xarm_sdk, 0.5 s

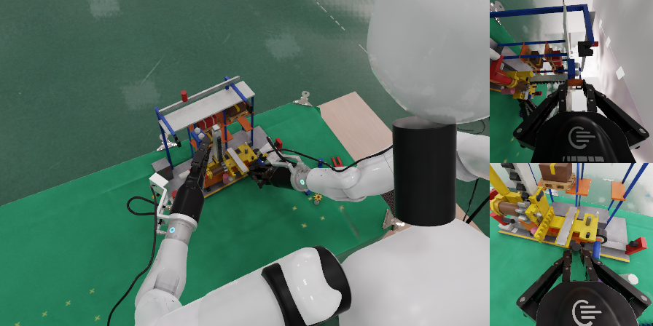R 555 8 48, 71 29 -64, 38 -93 0, 18. L 546 153 278, 81 -59 -1, -2 -4 100, 35. Camera -133 351 1196, 52 -24 -82, -42 -91 0
right.set_servo_cartesian([555.3, 8.1, 47.6, -180.0, -50.3, 22.0])
right.set_gripper_position(157)
left.set_servo_cartesian([546.4, 152.8, 277.8, 90.4, -2.3, 53.9])
left.set_gripper_position(304)

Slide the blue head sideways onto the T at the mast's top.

right.set_servo_cartesian([555.3, 8.2, 47.6, -180.0, -50.3, 22.0])
right.set_gripper_position(102)
left.set_servo_cartesian([547.6, 133.6, 286.1, 89.5, -1.0, 53.0])
left.set_gripper_position(0)
